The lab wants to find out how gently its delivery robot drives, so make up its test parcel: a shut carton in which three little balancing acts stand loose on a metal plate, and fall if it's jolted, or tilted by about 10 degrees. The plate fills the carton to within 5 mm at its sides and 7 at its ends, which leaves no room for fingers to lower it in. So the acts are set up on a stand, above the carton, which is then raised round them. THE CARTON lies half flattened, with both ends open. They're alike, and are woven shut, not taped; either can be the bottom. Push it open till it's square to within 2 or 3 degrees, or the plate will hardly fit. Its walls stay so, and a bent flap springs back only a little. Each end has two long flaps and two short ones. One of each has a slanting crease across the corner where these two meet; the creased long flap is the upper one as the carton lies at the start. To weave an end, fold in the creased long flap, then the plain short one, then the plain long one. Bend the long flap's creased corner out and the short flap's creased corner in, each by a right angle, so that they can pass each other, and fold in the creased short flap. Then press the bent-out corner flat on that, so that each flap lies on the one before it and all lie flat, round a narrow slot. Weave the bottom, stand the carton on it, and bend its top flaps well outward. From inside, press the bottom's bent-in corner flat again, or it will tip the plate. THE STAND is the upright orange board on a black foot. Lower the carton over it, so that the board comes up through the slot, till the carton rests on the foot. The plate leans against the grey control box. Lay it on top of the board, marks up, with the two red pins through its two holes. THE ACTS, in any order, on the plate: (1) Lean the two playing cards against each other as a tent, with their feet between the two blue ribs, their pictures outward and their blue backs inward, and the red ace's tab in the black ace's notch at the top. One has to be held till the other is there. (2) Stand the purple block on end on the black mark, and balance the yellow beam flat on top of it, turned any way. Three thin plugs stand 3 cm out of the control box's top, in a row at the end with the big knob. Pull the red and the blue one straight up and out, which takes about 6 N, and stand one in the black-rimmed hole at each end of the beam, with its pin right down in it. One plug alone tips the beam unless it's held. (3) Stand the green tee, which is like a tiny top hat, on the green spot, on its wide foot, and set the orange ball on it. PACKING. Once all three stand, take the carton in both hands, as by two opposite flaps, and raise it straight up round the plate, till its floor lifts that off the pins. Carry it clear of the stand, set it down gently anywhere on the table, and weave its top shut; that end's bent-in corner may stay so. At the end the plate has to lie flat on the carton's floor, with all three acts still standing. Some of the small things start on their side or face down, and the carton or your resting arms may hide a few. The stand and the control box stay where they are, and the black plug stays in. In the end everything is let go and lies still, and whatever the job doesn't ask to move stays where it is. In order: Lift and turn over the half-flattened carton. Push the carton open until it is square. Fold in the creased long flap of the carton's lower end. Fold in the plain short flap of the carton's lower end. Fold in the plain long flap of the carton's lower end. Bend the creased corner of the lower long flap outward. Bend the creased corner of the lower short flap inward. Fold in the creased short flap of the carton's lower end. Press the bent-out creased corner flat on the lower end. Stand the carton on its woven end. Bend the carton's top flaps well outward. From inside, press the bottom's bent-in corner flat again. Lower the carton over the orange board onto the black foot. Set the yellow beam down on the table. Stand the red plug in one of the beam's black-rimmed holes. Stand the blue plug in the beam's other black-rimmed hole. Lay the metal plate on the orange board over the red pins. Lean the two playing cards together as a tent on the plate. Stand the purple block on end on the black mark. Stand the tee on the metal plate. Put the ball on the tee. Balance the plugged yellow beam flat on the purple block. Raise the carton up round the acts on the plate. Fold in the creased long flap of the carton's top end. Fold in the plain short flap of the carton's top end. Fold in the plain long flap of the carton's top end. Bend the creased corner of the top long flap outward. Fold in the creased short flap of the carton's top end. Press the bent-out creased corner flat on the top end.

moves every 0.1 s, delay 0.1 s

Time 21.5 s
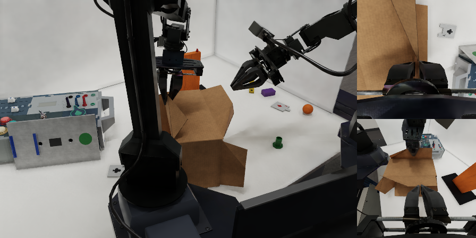C534 R537600435419557486485502599000 L493601421488599494402488488003

R499503511 L493498515
R499502512 L492498516
R500502510 L493498514
R500502509 L493499513
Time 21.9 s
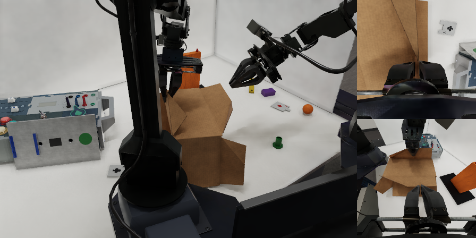C534 R537600438419557486485502599000 L493601424488599493402487488003

R500503509 L493500512
R499502511 L493501512
R500502511 L493502512
R500502508 L493501510
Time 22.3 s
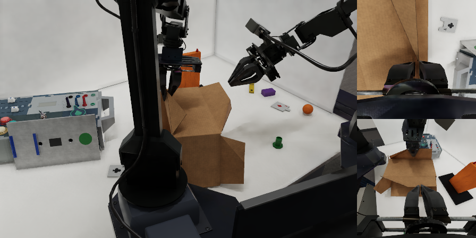C534 R536600441419558486485502599000 L493602426488599494402487487003

R501502505 L493500507
R501502503 L494499505
R501502503 L494499504
R501503503 L494499504
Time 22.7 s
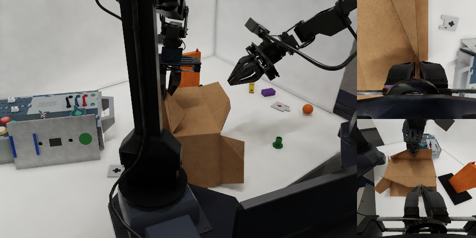C534 R536600442419558486485502599000 L492602427488599494402488487003

R501503503 L495500504
R501502502 L497499503
R501501502 L499499502
hold
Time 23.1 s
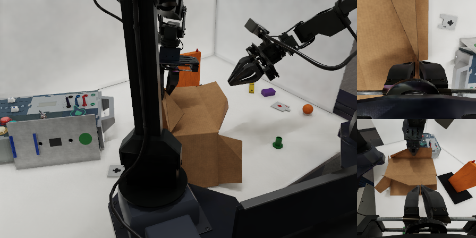C534 R537601442420558487485503599000 L491602428488599494402487486003

hold
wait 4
L500492500
L501485500
L499486508
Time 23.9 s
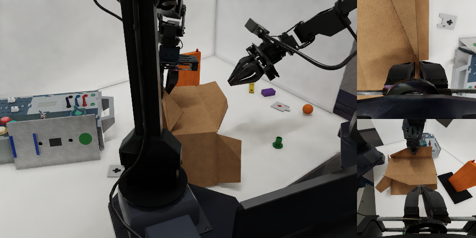C534 R537601442420558487486503599000 L491601428488599494402487486003

L498491516
L497496521
L497499522
L498504514
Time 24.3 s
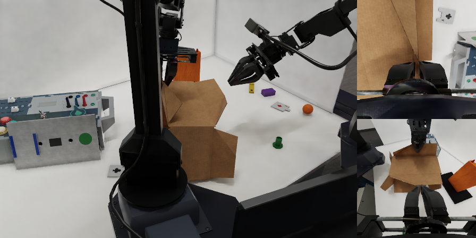C534 R537601443420558487486503599000 L490599434488599494402487486003

L499509506
L500513501
L501515500
L502513497
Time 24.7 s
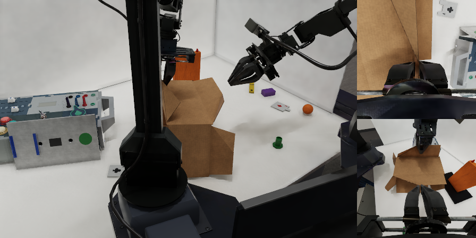C534 R537601443420558487486503599000 L489601438488599496402487486003

L502508495
L504504488
L505502482
L505501484
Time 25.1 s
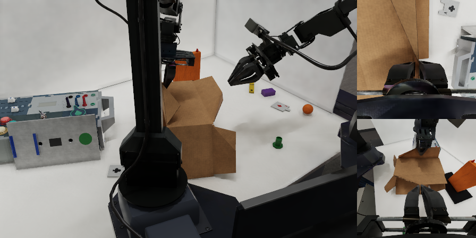C534 R537601443420558487486503599000 L489603437488599495402487486003

L505500483
L506500483
L506499483
L506499487
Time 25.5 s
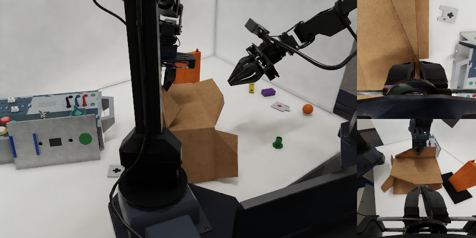C534 R537601443420558487486503599000 L489602433488599495402487486003

L505500488
L505501487
L505501486
L506501486
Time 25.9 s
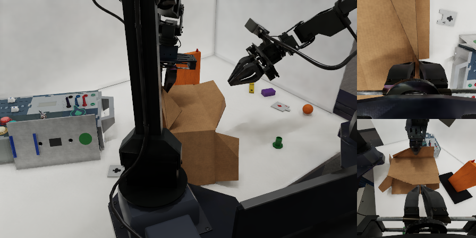C534 R537601443420558487486503599000 L490602430488599495402487486003

L506501488
L505501490
L504501493
L504501494
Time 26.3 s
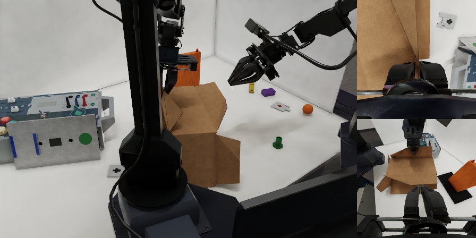C534 R537601442420558487486503599000 L490602428488599495402487486003

L504501495
L504501494
L503501496
L502501497
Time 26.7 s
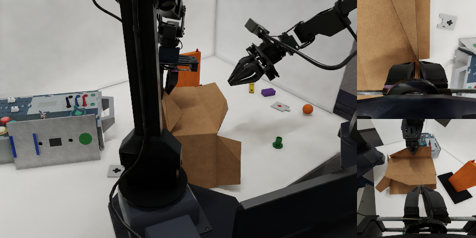C534 R537601442420558487486503599000 L491602428488599495402487486003

L501501498
hold
hold
hold
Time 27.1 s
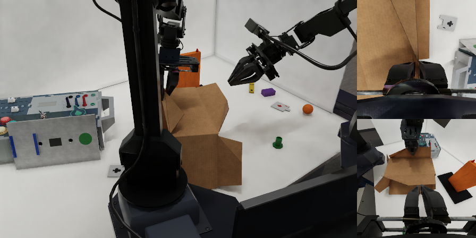C534 R537601442420558487486503599000 L491602427488599494402487486003

hold
R500512491 L500497500
R500524483500499500500 L500493500
R502534475 L500490500
R502526478 L500491503
R503527478 L498492511
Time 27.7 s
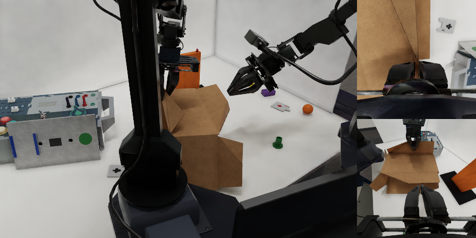C534 R536608439419557487485502599000 L491601426488599492402487486003

R504531477498499500500 L497494518
R504536472 L495496522
R504526479 L496497517
R504526478 L494497518
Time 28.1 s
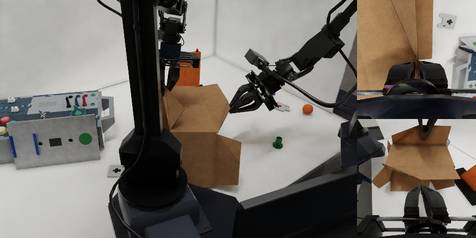C534 R537618432419557486485502599000 L491600429488599493402487487003

R505530476 L493498520
R505535471 L492498522
R505525477 L494497517
R498523479 L495503511
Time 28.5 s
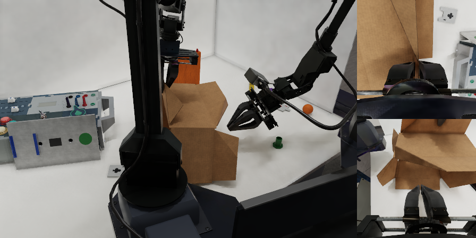C534 R536628426419557486485503599000 L491600434488599493402487487003

R493526478499499499500 L495509508
R493524478 L496510506
R486517482 L496507504
R482513487 L496505501
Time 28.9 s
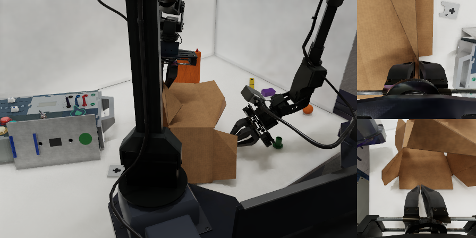C534 R534637420420558485485505599000 L490602436488599495402488487003

R481510488 L497504500
R486507489 L497502501
R493507490 L497502501
R498508491 L497502501
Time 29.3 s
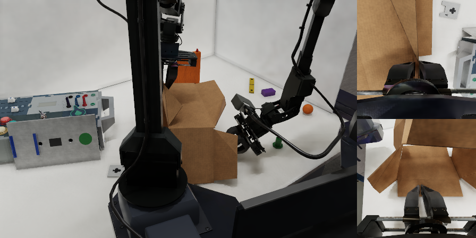C534 R529641417420558485486505599000 L490603436488599495402488487003

R499507491501497501500 L497501501
R500504492501497501500 L498501500
R500503492
R500504492
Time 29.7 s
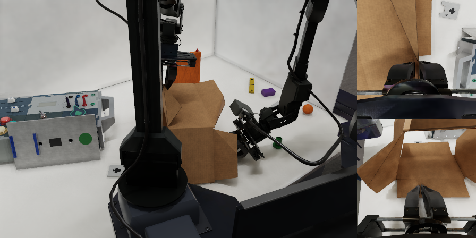C534 R528644416420558485485505599000 L490603436488599494402488487003

R500505491
R501506490
R503506490
R504505491501497498500
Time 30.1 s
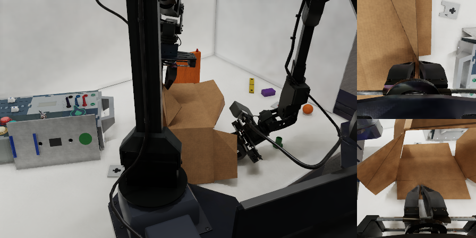C534 R527645416418556486486505599000 L490603437488599494402488487003

R505505491501497498500
R505505491501497498500
R506505491501497498500
R505505492501497498500
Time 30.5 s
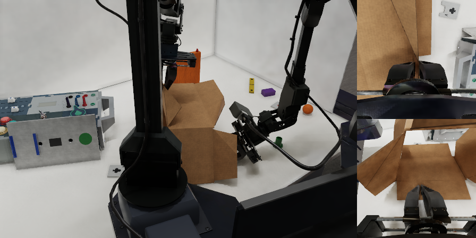C534 R527645416418555486486504599000 L490603437488599494402488487003

R506505491500497497500
R506505492500497497500
R506505492500497497500
R506505492501497497500
R507506492501497497500
R506506492500497497500
R506506491500497497500
R507505491500497497500
R506505492501497497500
R506505492501497497500
R507506491500497497500
R506506496500497497500 L502498492
R506505501500497497500 L504496483
R506505501500498497500 L504496485
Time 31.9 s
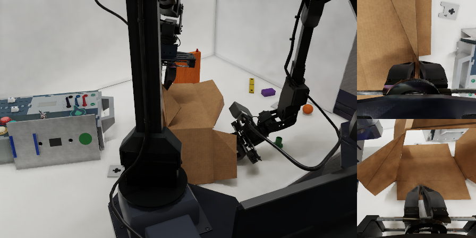C534 R526645415418555485485504599000 L489603435488599494402487486003

R506505503500499497500 L505497484
R506506506500499497500 L506497484
R506505508500500497500 L508498483
R506505507500501497500 L507499488
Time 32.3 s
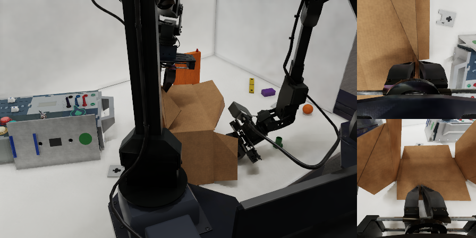C534 R526645416418555483482503598000 L489602430488599494402487485003

R506505508500502497500 L507500490
R506505510500502497500 L508500491
R506505510500502497500 L508500490
R506505511500502497500 L508501490
